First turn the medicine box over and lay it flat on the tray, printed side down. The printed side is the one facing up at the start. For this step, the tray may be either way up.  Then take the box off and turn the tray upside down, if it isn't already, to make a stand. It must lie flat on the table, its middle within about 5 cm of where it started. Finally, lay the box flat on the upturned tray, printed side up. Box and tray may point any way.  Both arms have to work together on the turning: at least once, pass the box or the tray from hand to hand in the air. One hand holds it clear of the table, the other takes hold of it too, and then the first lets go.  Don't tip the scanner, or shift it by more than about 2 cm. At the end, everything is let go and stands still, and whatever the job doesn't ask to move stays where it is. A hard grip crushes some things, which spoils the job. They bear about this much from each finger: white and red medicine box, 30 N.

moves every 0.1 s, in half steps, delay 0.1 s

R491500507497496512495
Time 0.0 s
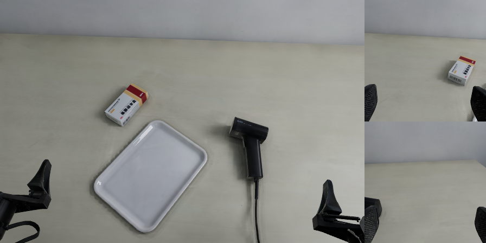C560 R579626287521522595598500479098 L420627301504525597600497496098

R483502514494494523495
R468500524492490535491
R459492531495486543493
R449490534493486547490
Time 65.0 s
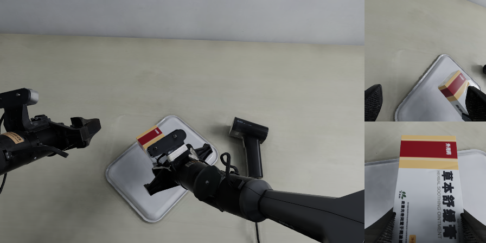C560 R489656314459574553581502559054 L446624320536566566592462489087

R506494501 L496508502
R508496501 L496508504
R508496501 L496508504
R508496501 L498506502
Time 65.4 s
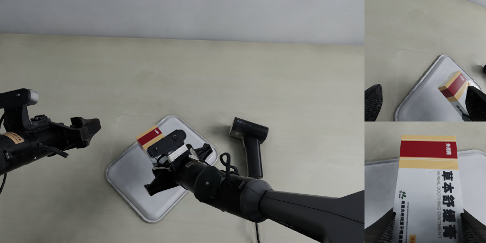C560 R489656314459574553580502560054 L446624320536566566592462489087

R506494501 L498508502
R506494501 L498508502
R508494501 L498508502
R506494501 L498506502
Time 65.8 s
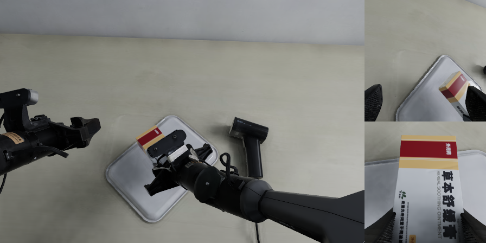C560 R489656314459574553580501560054 L446624320536566566592462489087

R506496501 L498506502
R506516501 L498506502
R504536504 L498506502
R502558502 L498506502
R502572500504500498500 L498506502
R502564500 L500506500
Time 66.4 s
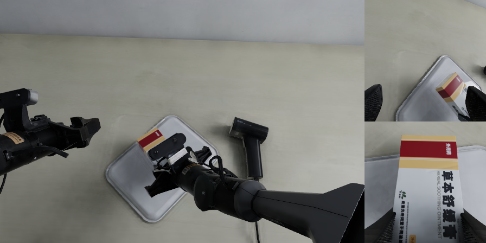C560 R489662314459574554581501559054 L446624320535566567592462489087

R502552500 L500506500
R502534502 L500506500
R502526502 L500504502
R502514500504500500535 L500504502
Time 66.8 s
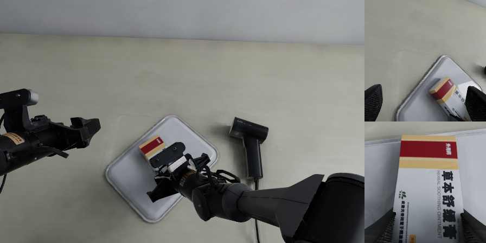C560 R489670314460574555581500559054 L446624320535566567592462489087

R504510498502500498535 L500504502
R506508497502498498522 L500504502
R508506499 L500504502
R508506499 L500504500
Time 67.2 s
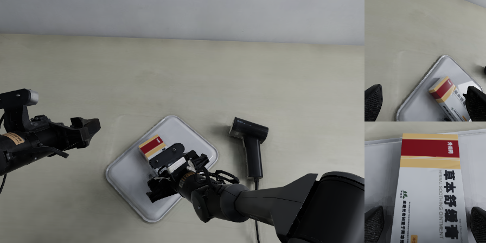C560 R488671314459573555580500559088 L446624320535566567592462489087

R508506497 L500504500
R508506497 L500506500
R518486484 L500506500
R529466471 L500504500
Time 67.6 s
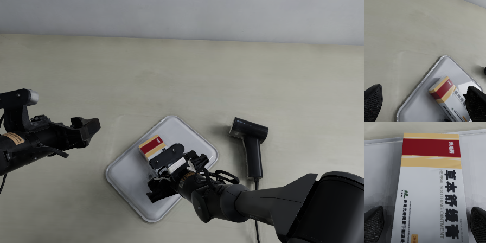C560 R488671314459573555580500560088 L446624320535566567592462489087

R539436456 L500504500
R543416447 L500504500
R541416449 L500504500
R535426454 L500504500
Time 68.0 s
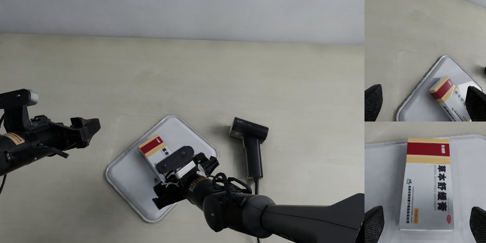C560 R493660308459572556580499560088 L446624320535566567592462489087

R528446465 L500504500
R523460471 L500504500
R518474478 L500504500
R514484482 L500504500
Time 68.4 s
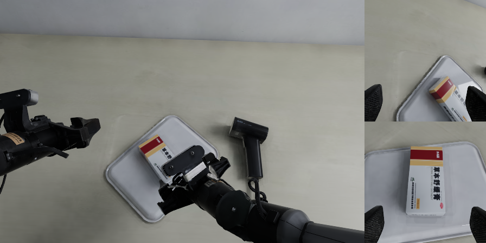C560 R497649304459572556581500559088 L446624320535566567592462489087

R511494487
R507498491
R505502493
R505502493
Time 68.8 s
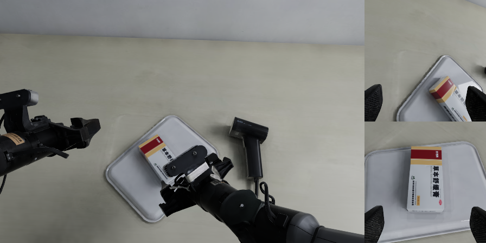C560 R497647303460572556581500559088 L446625320535566567592462489087

R505502493
R505502493
R505502493
R505502493
R505502493
R505502493
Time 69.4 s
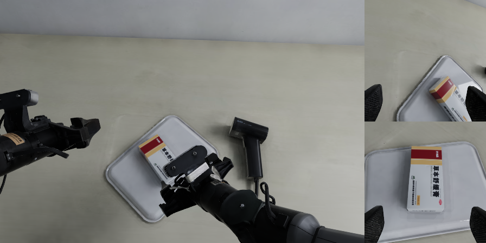C560 R497647302460572556581499559088 L446625320535566567592462489087

R506504495
R506504495
R506504495
R506504495
R506504495
R506504495
R506502495
R504502496
hold
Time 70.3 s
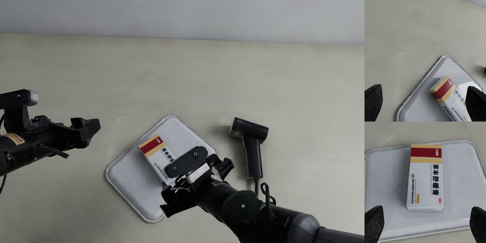C560 R498648302460573556581499559088 L446625320535566567592462489087

hold
hold
hold
hold
